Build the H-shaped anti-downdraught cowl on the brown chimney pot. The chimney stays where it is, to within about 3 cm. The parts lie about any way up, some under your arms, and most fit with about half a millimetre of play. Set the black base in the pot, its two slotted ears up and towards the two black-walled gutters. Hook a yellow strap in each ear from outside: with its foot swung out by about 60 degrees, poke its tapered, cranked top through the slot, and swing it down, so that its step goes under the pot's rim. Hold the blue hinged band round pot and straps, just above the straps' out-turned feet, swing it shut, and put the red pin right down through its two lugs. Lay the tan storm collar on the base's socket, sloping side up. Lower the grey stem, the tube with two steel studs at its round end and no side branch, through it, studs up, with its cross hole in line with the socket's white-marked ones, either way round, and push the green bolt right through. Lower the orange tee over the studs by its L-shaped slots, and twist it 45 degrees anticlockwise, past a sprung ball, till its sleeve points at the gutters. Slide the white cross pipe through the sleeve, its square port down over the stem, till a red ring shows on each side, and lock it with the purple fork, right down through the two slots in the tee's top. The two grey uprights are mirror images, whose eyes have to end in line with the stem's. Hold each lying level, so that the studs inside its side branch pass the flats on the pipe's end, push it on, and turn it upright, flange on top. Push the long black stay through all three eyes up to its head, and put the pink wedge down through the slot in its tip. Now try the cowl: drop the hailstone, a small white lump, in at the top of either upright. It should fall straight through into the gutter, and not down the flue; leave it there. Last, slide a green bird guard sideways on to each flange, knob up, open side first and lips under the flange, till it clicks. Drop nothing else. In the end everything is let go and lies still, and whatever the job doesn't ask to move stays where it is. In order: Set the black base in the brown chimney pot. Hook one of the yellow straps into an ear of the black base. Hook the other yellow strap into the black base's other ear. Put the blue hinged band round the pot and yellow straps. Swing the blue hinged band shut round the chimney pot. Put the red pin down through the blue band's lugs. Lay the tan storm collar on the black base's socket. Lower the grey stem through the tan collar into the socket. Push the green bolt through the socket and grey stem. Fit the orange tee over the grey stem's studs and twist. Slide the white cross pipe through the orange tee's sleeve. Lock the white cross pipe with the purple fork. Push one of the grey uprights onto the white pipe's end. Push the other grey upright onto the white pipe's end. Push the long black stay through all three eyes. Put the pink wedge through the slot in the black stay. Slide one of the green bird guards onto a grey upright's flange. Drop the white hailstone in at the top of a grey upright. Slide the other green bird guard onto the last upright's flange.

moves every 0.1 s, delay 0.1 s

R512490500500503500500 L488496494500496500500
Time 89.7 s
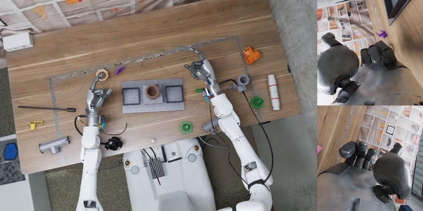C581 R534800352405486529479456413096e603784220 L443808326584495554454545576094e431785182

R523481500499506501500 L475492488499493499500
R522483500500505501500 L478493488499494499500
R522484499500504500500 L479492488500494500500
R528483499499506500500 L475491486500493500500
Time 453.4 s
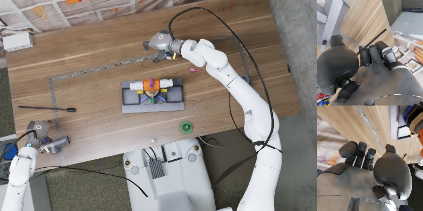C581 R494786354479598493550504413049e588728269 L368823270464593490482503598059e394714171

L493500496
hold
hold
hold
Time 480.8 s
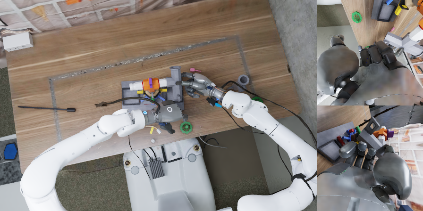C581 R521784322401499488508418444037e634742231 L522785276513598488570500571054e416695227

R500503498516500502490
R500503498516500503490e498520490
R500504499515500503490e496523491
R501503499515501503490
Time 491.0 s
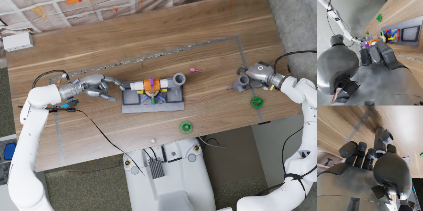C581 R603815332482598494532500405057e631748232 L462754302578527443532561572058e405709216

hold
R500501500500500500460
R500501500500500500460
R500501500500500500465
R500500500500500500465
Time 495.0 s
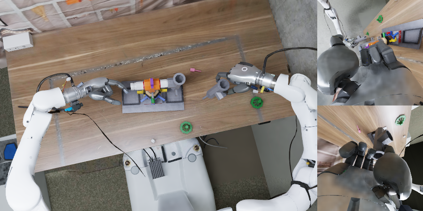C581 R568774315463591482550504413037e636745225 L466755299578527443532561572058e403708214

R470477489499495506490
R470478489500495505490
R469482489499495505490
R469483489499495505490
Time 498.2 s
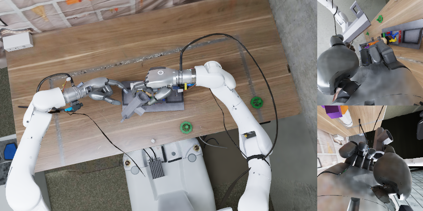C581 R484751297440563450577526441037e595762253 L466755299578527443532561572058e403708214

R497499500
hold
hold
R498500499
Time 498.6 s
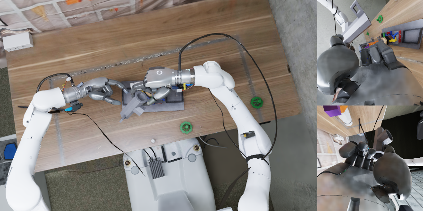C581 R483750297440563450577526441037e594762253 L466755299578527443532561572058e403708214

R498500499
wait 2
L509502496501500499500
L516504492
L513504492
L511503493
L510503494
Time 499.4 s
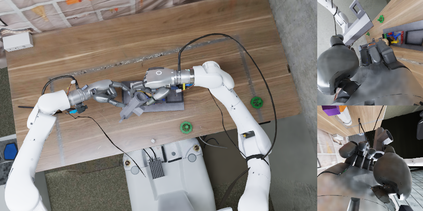C581 R483750297440563450577526441037e594762253 L470756297578527443533560573058e402708212

L510502493
L508502494
L507502495
L506502495
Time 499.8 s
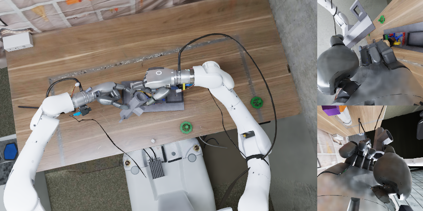C581 R483750297440563450577526441037e594762253 L473757295578527443533560573058e402708211

L505501496
L505501496500500499494
L505502496500500499494
L504502496
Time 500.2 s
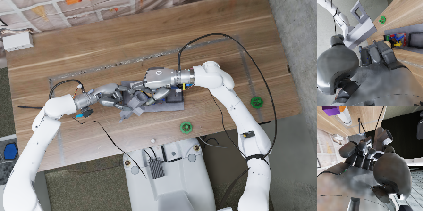C581 R483750297440563450577526441037e594762253 L475758293578526443533560573056e401708210

L502502498
hold
hold
hold
L500500500500500500460
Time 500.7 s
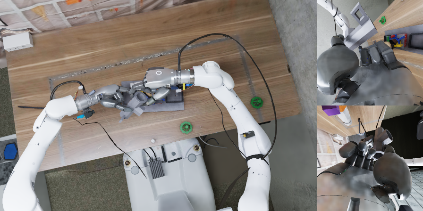C581 R483750297440563450577526441037e594762253 L476758292578526443533560573055e401708209

L500500500500500500460
L500500500500500500466
L500500500500500500466
L500500500500500500466
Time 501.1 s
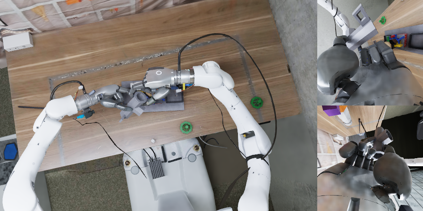C581 R483751297440563450577526441037e594762253 L476758292578526443533560573037e401708209

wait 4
R500499500500500501506
hold
hold
hold
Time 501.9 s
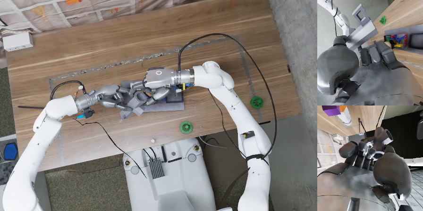C581 R483751297440562450577526441037e594762253 L476758292578526443533560573037e401708209

hold
R500499500500500500521
R500499500500500500521
R500500500500500500511
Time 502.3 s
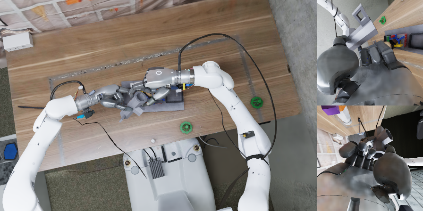C581 R483750297440562450576527441047e594762253 L476758292578526443533560573037e401708209

R500502500
R501503501
R501503501
R501504501500500499516
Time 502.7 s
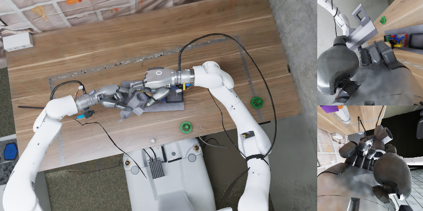C581 R483749296439562450576527442053e594762253 L476758292578526443533560573037e401708209

R500504501500500498516
R500504501500500498509
R500503501
R500504500
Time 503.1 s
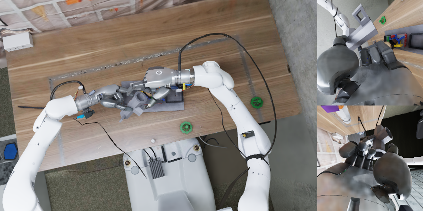C581 R483749297440562450577527442068e594762253 L476758292578526443533560573037e401708209

R500504500
R501505500
R501505500
R500505500
R507498506
R513492511
R517486516
R518486518
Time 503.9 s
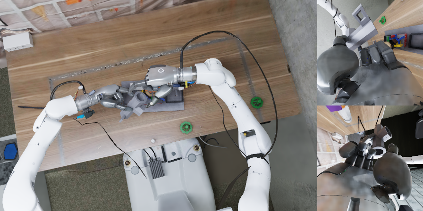C581 R485746298440561449577527442068e594760254 L476758292578526443533560573037e401708209

R517487517
R516489515
R510494509
R504500505
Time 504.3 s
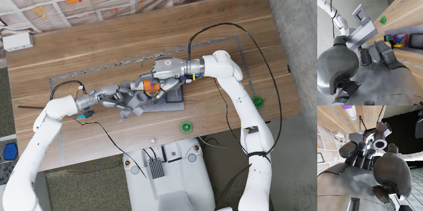C581 R491740303440562449577527442068e594756257 L476758292578526443533560573037e401708209

R502504502
R502504502
R501504502
R501504502
R501504501
R501504501
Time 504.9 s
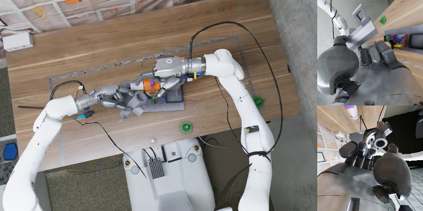C581 R492740304440562449577527442068e595755257 L476758292578526443533560573037e401708209

R501504501
R501504501
R501504501
R501504501
R501503501
R501503501
R500502500
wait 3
L494503502496496501490
L488506505493492502490
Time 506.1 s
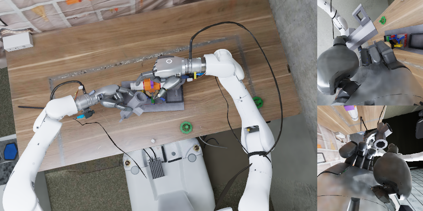C581 R492741304440562450577526442068e595755257 L476758293579526444532560573037e401708209

L482508507490489503490
L480509507488488504490
L478509507488487504490
L479509507488487503490
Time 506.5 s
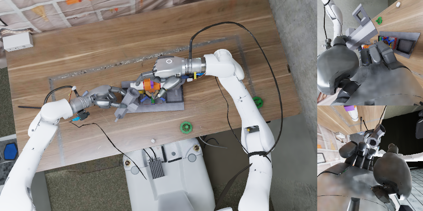C581 R492741304440563450577526442068e595756257 L468762296586522453518572567037e399705205

R493508492501503502500e514507490 L480509508488487503490
R485517483502507503500e521518480 L482509508487487504490
R482528474502508502496 L486507508489488503490
R482527471501507503500 L489506507491490503490
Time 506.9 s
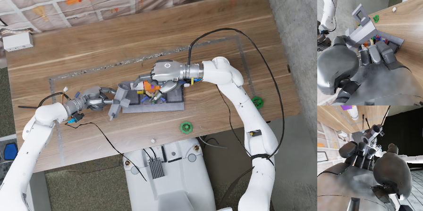C581 R488744301435562456572530437068e599759252 L460766300592519467502583555037e398703201

R484522473501507504500 L491506505492492502490
R484522474501507503500 L493506506492492502490
R483523474501508503500 L494507507492491503490
R483522475501507504500 L494506507492492503490
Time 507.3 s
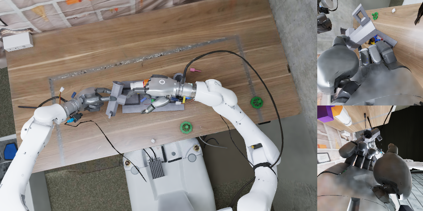C581 R480754292428560465562535430066e605769241 L456769303596519478493589545037e398700201

R483522474501507504495 L496505507492492503490
R482522474501508504495 L496506509491491503490e502498505
R483520474501506504500 L497505508492492503490e502499505
R484518476500505503500 L499506511491490502490
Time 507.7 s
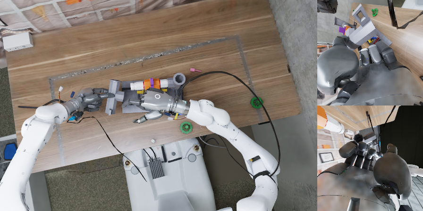C581 R474762284421557476552540425061e606777230 L454772306597521488484593532037e400698203

R485516480500506503500 L499507513489488503490
R491509485500503502500 L499510513488488504490
R496503491 L498509514488488504490
L499505509493493503490
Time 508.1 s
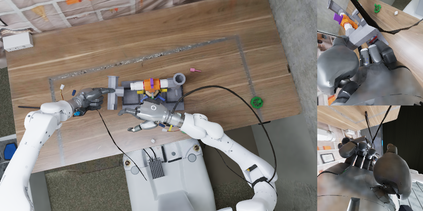C581 R469767278419555481546542422061e606782223 L453776311597523501477596513037e402696208

L499505508494494503490
L500506509493492502490
L502505507495494502490
L503502504498498502490
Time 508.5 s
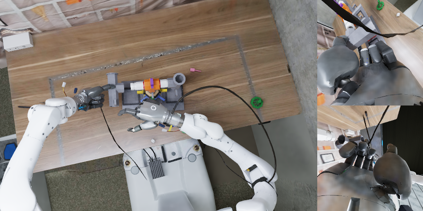C581 R469767278419555481546542422061e606782223 L453778314596527509473596501037e405695213

L507501501
L509499501
L510500501499500500490
L510500501
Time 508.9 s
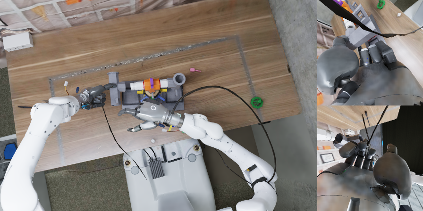C581 R469767278419555481546542422061e606782223 L455779315595528510472596499037e406694214

L508500501
L504500500
L503499500
L502499500
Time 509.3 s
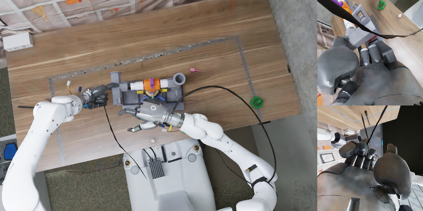C581 R469767278419555481546542422061e605782223 L457779315595528510472596498037e407694215

L502499500
L502499500
L502499500
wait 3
L504500499499500499490
L507500499
L505500500
L504501501499500500490
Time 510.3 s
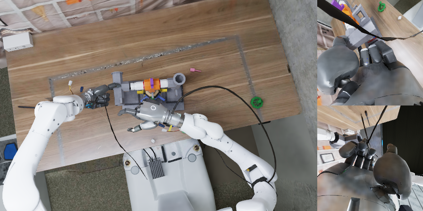C581 R469767278419555481546542422061e605782223 L459779315596528510473596498037e408694216

L505501501
L504502501
L503503501
L502504500500500499490
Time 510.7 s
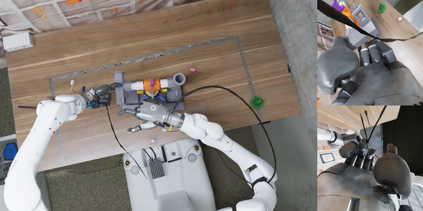C581 R469767278419555481546542422061e605782223 L461779315596528510473596497037e408694217

L501504500
L499503500
L498501501
hold
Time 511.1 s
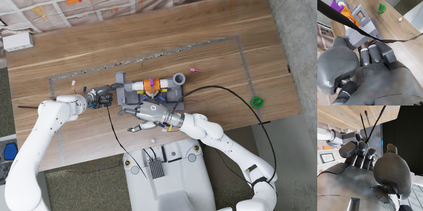C581 R469767278419555481546542422061e605782223 L461780315596527510473596497037e408695217

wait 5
L500502500501500496490
L501504500501500492490
L500506499500500491490
L500505500501500491490
L500505501501499491490
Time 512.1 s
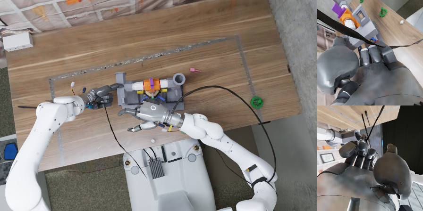C581 R469767278419555481546542422061e605782223 L462781315598517509483599498037e407698217

L500505500501499491490
L500504500501500492490
L500504501500500492490
L502503501500500495490
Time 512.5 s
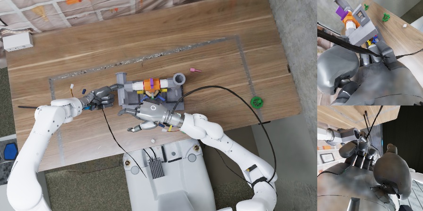C581 R469767278419555481546542422061e605782223 L462783315599504509496600499037e406703217

L504502501
L506499501
L507499500
L505500500
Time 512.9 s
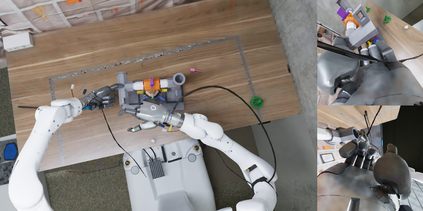C581 R469767278419555481546542422061e605782223 L463783316600502510498600500037e406704217

L503500500
hold
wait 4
L503500500
L505500500
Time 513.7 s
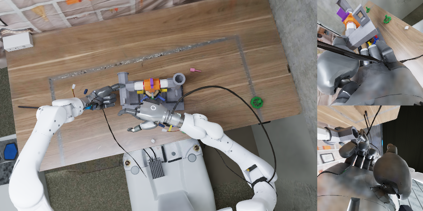C581 R469767278419555481546542422061e605782223 L464783316600502510498600500037e406704218

L506499500499501500490
L505500500
L503499501
L502500501
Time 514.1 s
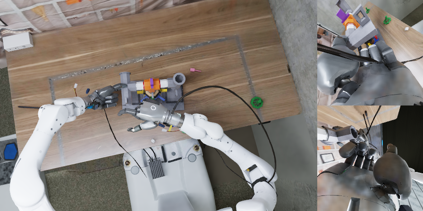C581 R469767278419555481546542422061e605782223 L466783316600502509498600499037e407704218

hold
hold
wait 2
L500500500504500501490
L501500500509500501490
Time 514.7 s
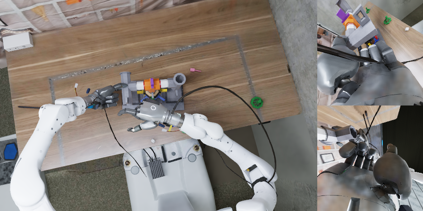C581 R469767278419555481546542422061e605782223 L467783316600502509498600500037e407704218

L501500498510501501490
L501501497510501501490
L501501498510500501490
L501502498509500501490
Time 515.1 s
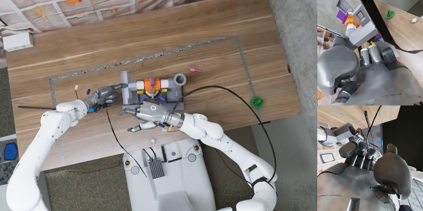C581 R469767278419555481546542422061e605782223 L467783317600503508496599514037e403706213

L501502498509500501490
L501501498510500500490
L501501497510501500490
L501502497510501500490
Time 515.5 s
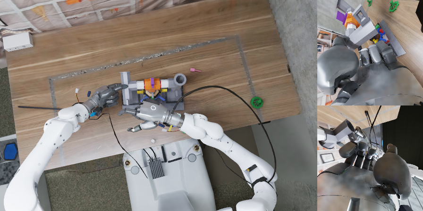C581 R469767278419555481546542422061e605782223 L467783317600503509495596528037e401709209

L501501498513500501490
L501502497514500501490
L501502497515500500490
L500502497515501500490
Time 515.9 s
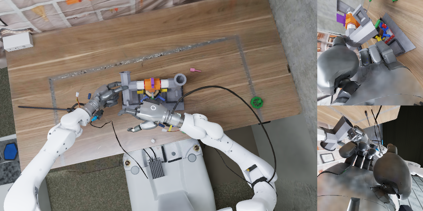C581 R469767278419555481546542422061e605782223 L467783317600503509493588546037e399714205

L500503497515500501490
L500503498515500501490
L500503498515500500490
L500503499515500501490e501524499
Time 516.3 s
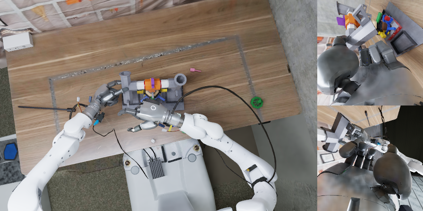C581 R469767278419555481546542422061e605782223 L467783316600503509492576565037e398720204

L500503499515500501490e503524500
L499502500515500500490
L499503500515501501490
L499503500516501501490
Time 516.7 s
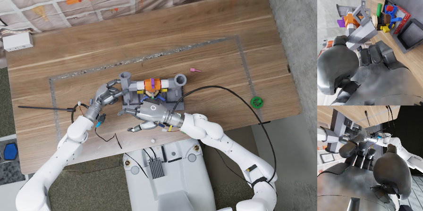C581 R469767278419555481546542422061e605782223 L467784316600502509492560580037e400729205

L499503500516500501490
L499503500516500501490
L499503500516500502490
L499503500516500502490
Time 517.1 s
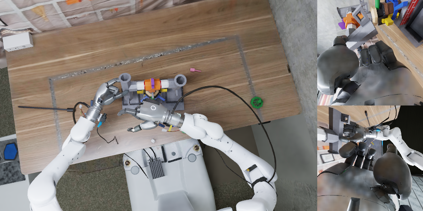C581 R469767278419555481546542422061e605782223 L467784316600501508492540591037e404739209

L499503500515500501490
L499503500515500501490
L499503501516500502490
L499503501516500502490
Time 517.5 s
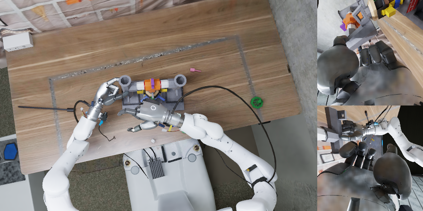C581 R469767278419555481546542422061e605782223 L467784316600500508492519598037e412751213

L499503501514499502490e529537502
L499503500511499502490e529533500
L498502500506499500490
L499502500
